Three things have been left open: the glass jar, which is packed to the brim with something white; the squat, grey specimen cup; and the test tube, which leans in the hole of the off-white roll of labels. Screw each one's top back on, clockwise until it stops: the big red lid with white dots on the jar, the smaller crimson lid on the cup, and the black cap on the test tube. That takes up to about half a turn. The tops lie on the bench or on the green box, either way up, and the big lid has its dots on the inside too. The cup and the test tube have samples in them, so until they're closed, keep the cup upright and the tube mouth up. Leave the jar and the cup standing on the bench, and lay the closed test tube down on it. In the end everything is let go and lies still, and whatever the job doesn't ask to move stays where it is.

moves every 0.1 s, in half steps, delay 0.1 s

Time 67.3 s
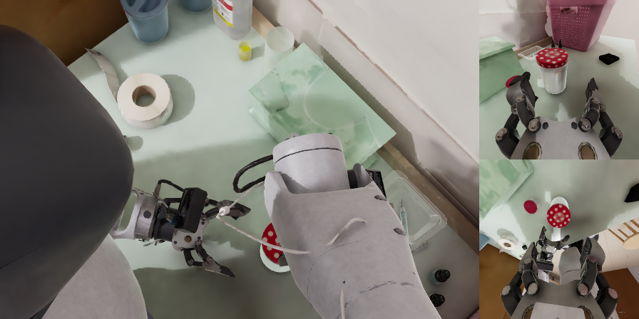C573 R516720291501600502515502401087e528609229 L501754290597507476476500403097e368715303

L503488500
L503492500
L502494501
L502496501
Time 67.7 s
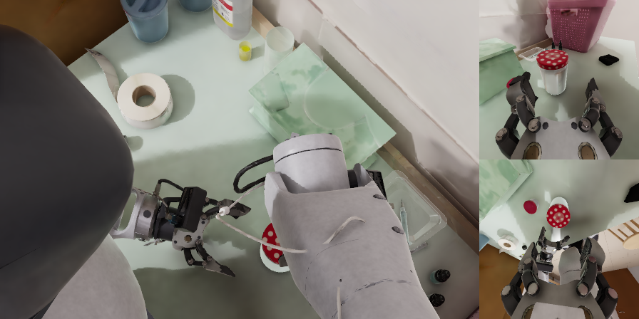C573 R517720291501600502516501401087e527608230 L501753290597506476476500403097e367715303

hold
hold
hold
hold
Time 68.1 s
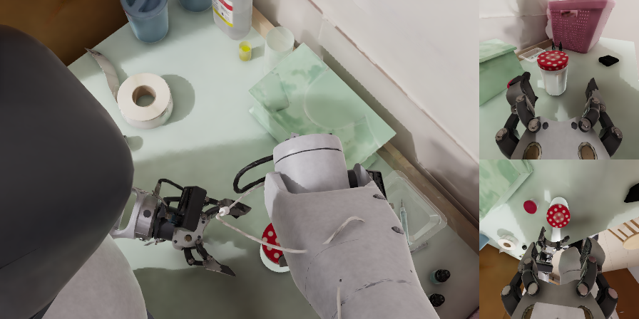C573 R517720291501600502516501401087e527608230 L501753290597506476476500403097e368715303

hold
hold
hold
hold
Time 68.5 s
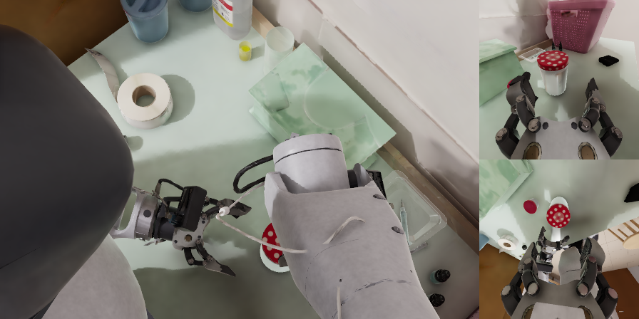C573 R516720291501600502516501401087e527608230 L501753290597506476476500403097e368715303

hold
hold
hold
hold
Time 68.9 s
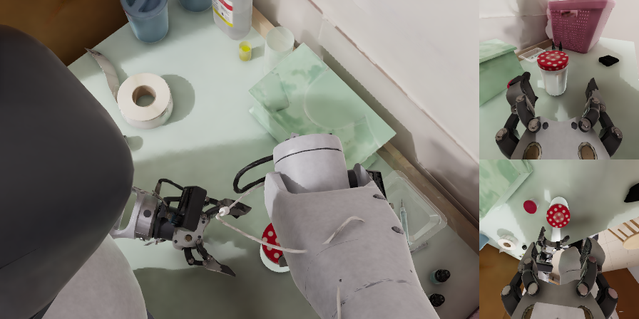C573 R516720291501600501516501401087e527608230 L501753290597506476476500403097e368715303

hold
hold
hold
hold
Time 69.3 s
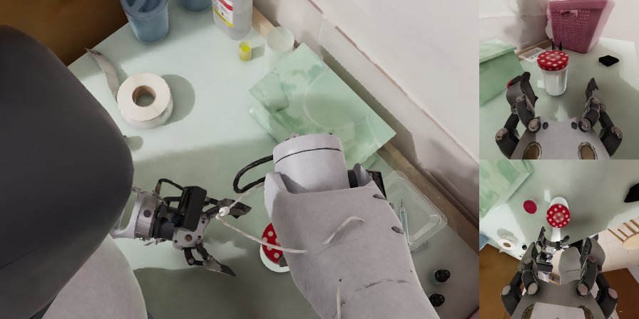C573 R517720291501600501516501401087e527608230 L501753290597506476476500403097e368715303

done
